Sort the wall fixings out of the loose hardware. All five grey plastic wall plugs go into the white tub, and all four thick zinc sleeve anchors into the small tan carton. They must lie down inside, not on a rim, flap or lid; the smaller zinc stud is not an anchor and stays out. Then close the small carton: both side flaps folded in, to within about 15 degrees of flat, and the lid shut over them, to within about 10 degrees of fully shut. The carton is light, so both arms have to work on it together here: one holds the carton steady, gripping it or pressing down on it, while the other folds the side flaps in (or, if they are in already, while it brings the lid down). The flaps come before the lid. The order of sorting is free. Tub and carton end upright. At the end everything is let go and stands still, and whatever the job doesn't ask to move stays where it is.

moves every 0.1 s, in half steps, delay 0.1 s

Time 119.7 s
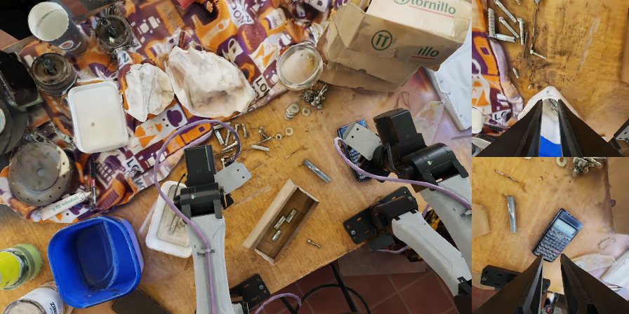C587 R578710260496599512557492582025 L485712242500600503552502415021

L629542586493586501500
L618556582496582500500
L608562578496578500500
L586562564497564501500
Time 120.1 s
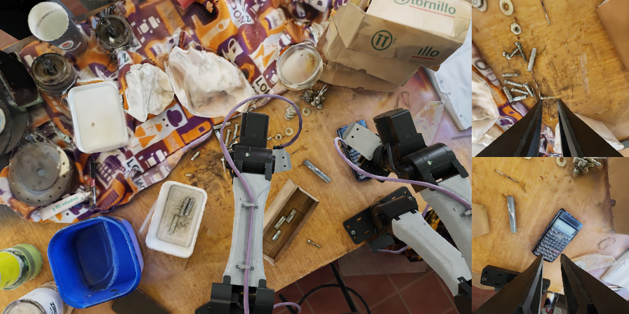C587 R578710260496599512557492582025 L507718256500600500510500400021

L571558558498554499500
L546554536500538500500
L529552525500526500500
L512544512500514500500
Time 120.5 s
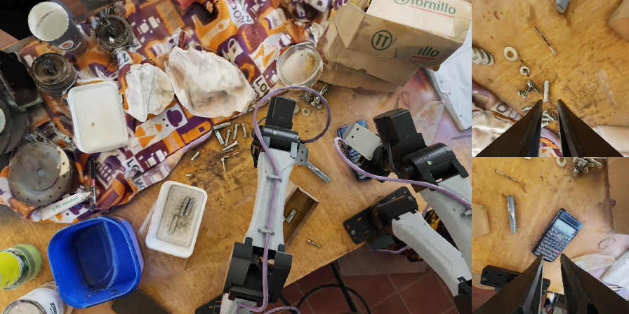C587 R578710260496599512557492582025 L518726264500600499483499401021

L508540508498508499500
L503532503
L503528499
L502524494
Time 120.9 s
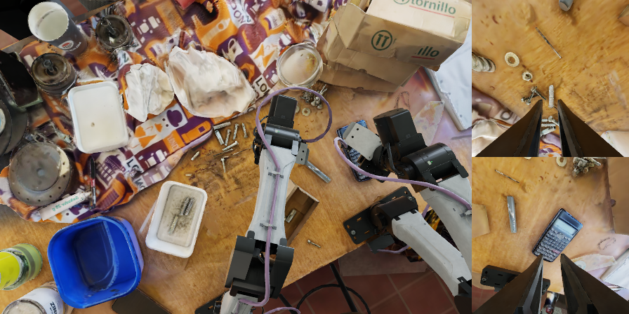C587 R578710260496599512557492582025 L519729266500600501479501402021

L502522494
L502522494
L502522494
L502520494
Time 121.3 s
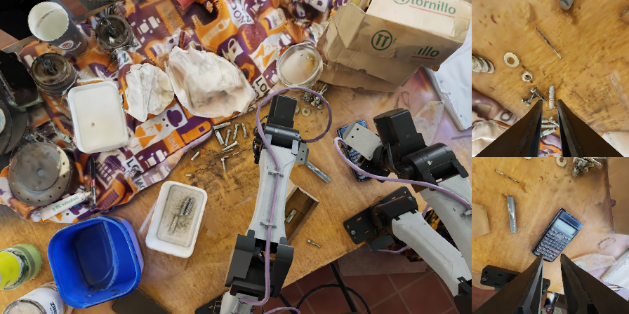C587 R578710260496599512557492582025 L519730266500600500479500402021

L502512496
L503504497
hold
L502502496
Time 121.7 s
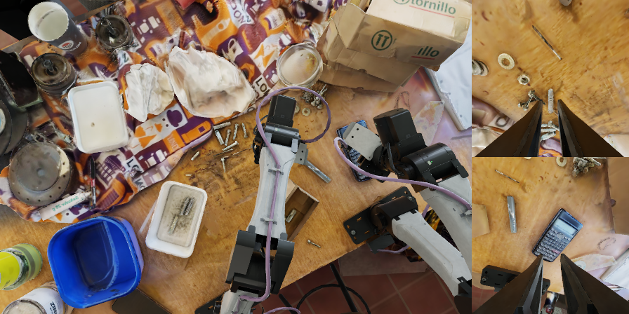C587 R578710260496599512557492582025 L519732265500600499478499402021

hold
hold
hold
hold
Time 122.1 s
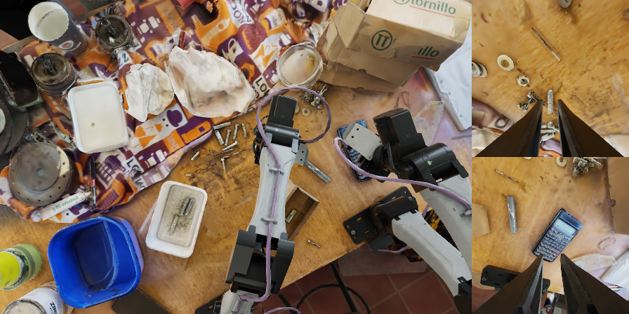C587 R578710260496599512557492582025 L519732265500600499478499402021

L498508499
L498518499
L497524501
L497526503
L494524504
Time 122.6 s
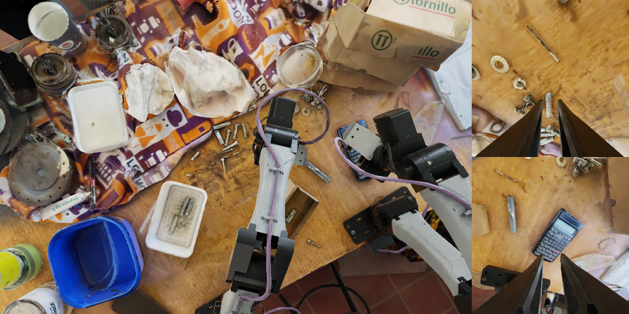C587 R578710260496599512557492582025 L519734264500600498478498402021

L493518506
L493514506
L495514507
L494510504
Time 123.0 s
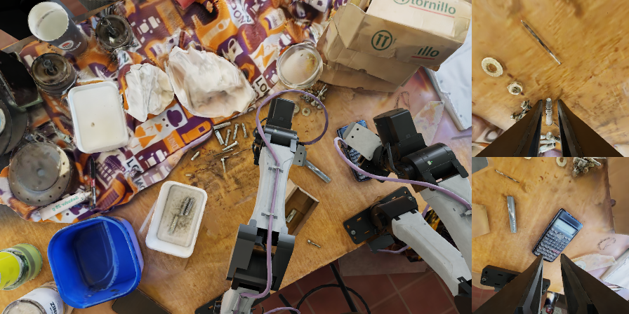C587 R578710260496599512557492582025 L519737265500600498478498403021

L494508504
L495504502
L495502502
L495502502
L495502502
L495502502
L495502502
L495502502
L495502502502498501478
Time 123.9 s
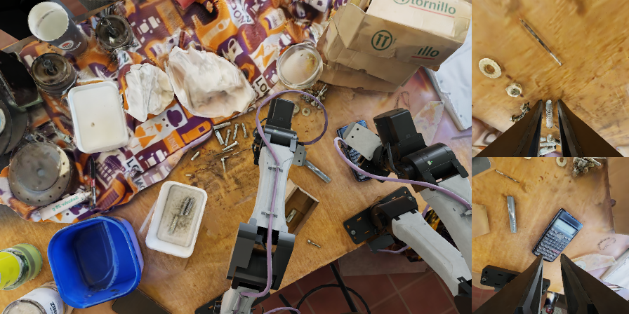C587 R578710260496599512557492582025 L519738265500600499477499403021

L495502502502498501478
L494484498499498502492
L494466498499498502492
L490442494499494502492
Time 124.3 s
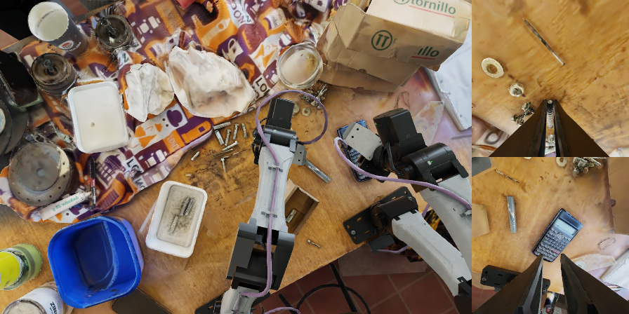C587 R578710260496599512557492582025 L519738265500600499477499403009

L484416491499492502492
L472400484504480502492
L460388477506470500492
L434382455508452501492
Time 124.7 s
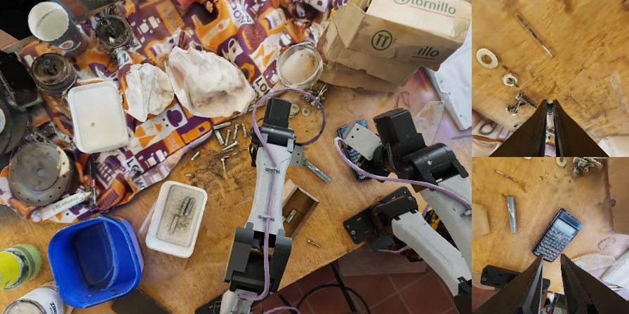C587 R578710260496599512557492582025 L516733263500600496482496402009

L416392432504440502492
L395402409502426501492
L386408400502418501492
L376430392502414501492
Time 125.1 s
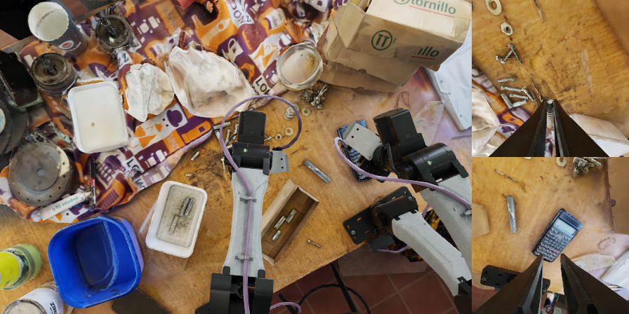C587 R578710260496599512557492582025 L502719252500600497512497401009

L374450391504414502492
L375484389502416501492
L380506393504420502492
L393528414506426502492
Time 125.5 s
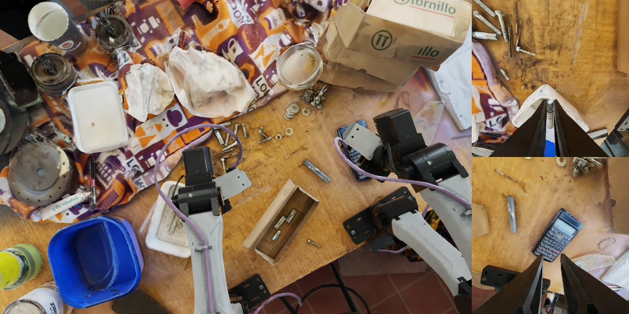C587 R578710260496599512557492582025 L479715233502600495555495417009

L404542434508430506492
L426552460510438506492
L440558477511444509492
L456548497513456510492
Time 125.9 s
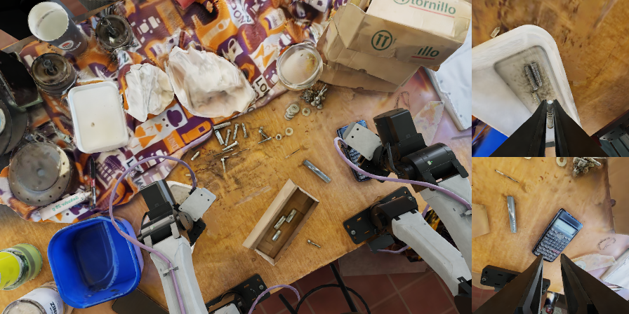C587 R578710260496599512557492582025 L465725218504600493582493443009

L465542507513464510492
L473528513511474509492
L479518515510480508492
L485504515508486508492
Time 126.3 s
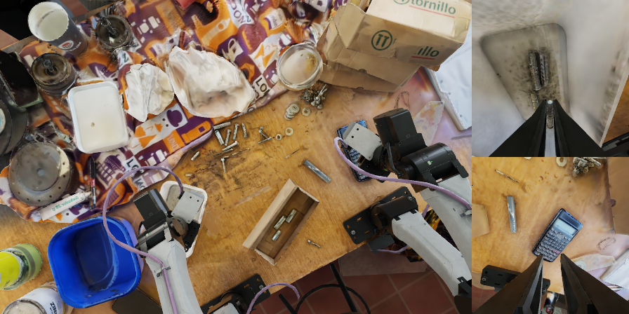C587 R578710260496599512557492582025 L461732215503600496590496457009

L488498512507490505492
L492494510505494504492
L493494506503496503492
L495494507
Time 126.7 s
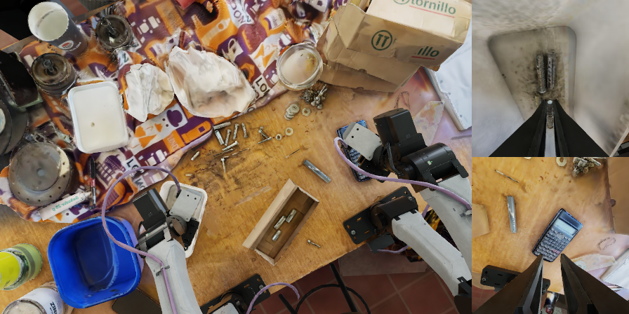C587 R578710260496599512557492582025 L460733217502600498592498460009

L496494505
L496494505
L496494505
L496494505
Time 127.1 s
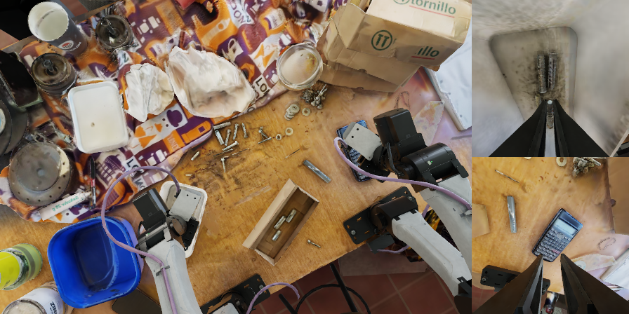C587 R578710260496599512557492582025 L460733217502600499592498462009

L496494505
L496494505
L496494505
L496494505
L496494505
L496494505
L497496503
hold
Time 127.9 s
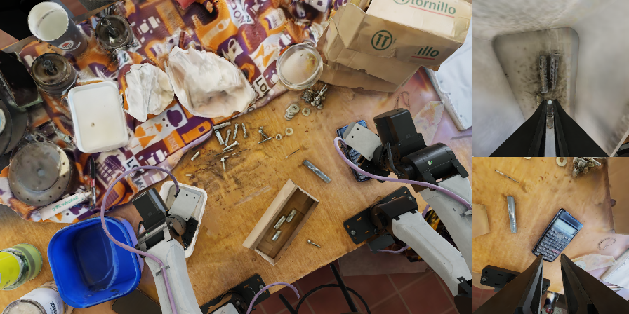C587 R578710260496599512557492582025 L460733217501600499592499462009

hold
hold
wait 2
L500500500500500500514
L500498500500500500514
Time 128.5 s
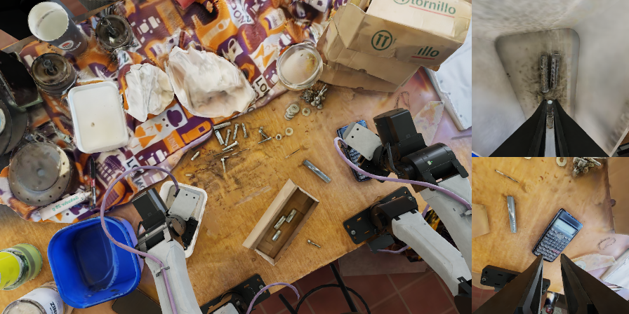C587 R578710260496599512557492582025 L459733217501600499592499462009

L500496500500500500511
L500494500
L505478509500502500500
L509464515500506500500
